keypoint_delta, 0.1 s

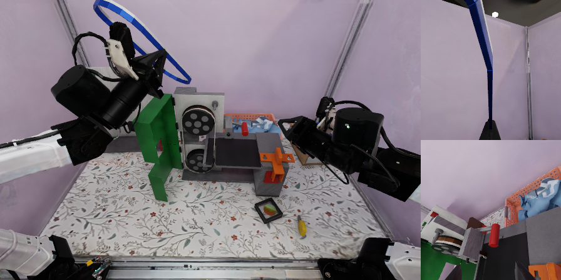R 209 331 449, -40 20 89, 70 70 16, 49. L -112 143 474, 53 -45 72, 82 4 -57, 2. Camera 647, -1 64 77, 100 1 0

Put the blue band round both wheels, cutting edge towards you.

R493499498479499481474485497 L510482476517495478527494476
